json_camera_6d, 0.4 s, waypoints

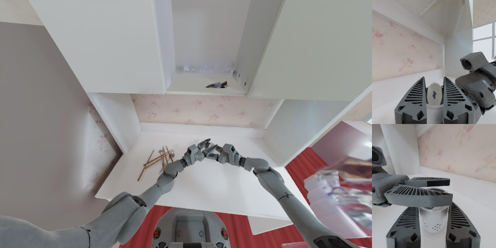R 161 193 784, -68 -10 73, 68 -47 56, 101. L 188 136 743, 82 -42 39, 57 51 -65, 59. Base. Camera 699, -1 -78 -63
{"right": {"position": [0.161, 0.193, 0.784], "rotation": [-0.282, -0.878, -0.386, 0.681, -0.466, 0.564], "gripper": 0.101}, "left": {"position": [0.188, 0.136, 0.743], "rotation": [-0.073, -0.752, -0.655, 0.568, 0.509, -0.647], "gripper": 0.059}, "base": [0.000, 0.000, 0.000]}

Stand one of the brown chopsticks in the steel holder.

{"right": {"position": [0.162, 0.193, 0.784], "rotation": [-0.282, -0.879, -0.384, 0.682, -0.466, 0.564], "gripper": 0.095}, "left": {"position": [0.060, 0.146, 0.673], "rotation": [0.001, -0.824, -0.567, 0.618, 0.447, -0.647], "gripper": 0.061}, "base": [0.000, 0.000, 0.000]}
